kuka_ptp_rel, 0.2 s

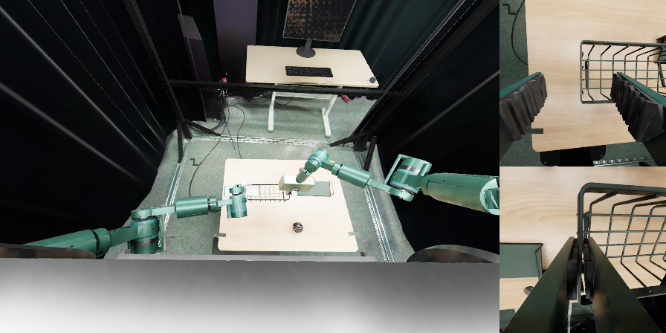R joints -63 71 38 -63 40 66 -133, 386 -225 181, -1 9 -100, -1 100 9, 6. L joints 56 110 -22 -47 -5 69 -84, 368 5 240, 34 -10 -93, 0 -99 11, 59. Torso joints 126. Base. Camera 60 1 1055, 48 -2 -88, 1 -100 2

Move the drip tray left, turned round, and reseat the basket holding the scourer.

R: GRIP(0.0)
L: PTP_REL {A1 -0.76, A2 -0.38, A3 3.38, A4 1.91, A5 -2.87, A6 -2.19, A7 -1.98}
L: GRIP(38.6)
